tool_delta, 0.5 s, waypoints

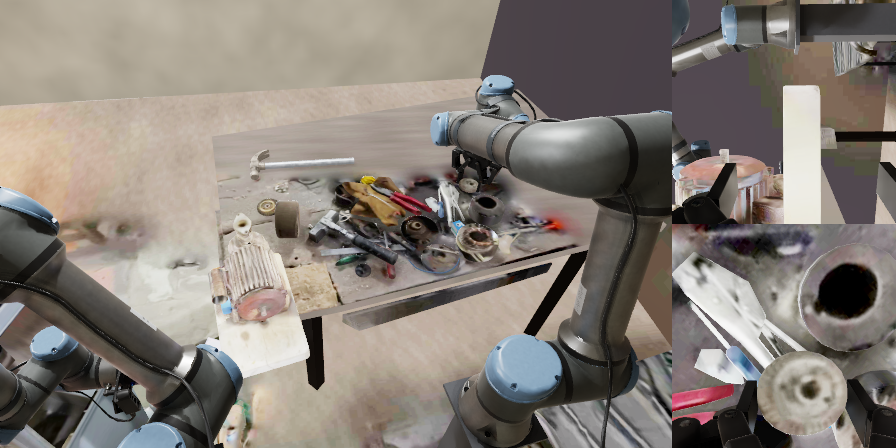R 388 824 952, 0 100 0, 74 0 -67, 59. L -311 936 457, 100 0 9, 0 100 0, 87. Camera 953, 0 72 69, 100 0 0

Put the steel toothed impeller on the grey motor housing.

R508555506500500505460 L500500500500500501501
